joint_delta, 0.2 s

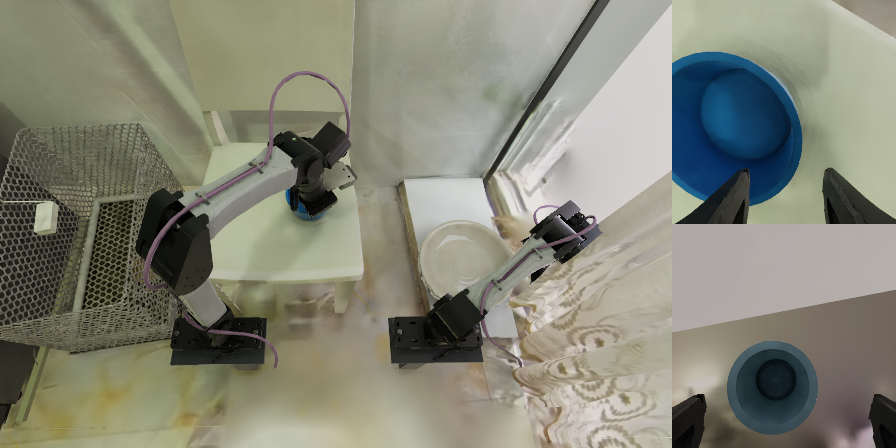R joints -56 165 88 13 26 39, 215 -695 102, -14 -57 -81, -98 20 3, 84. L joints -42 96 81 -62 -5 16, 271 26 482, 22 -9 -97, -83 -54 -14, 37. Camera -172 -3 1232, 46 -2 -89, -1 -100 2

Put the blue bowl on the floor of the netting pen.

R498566564520498499501 L496518422616501504501
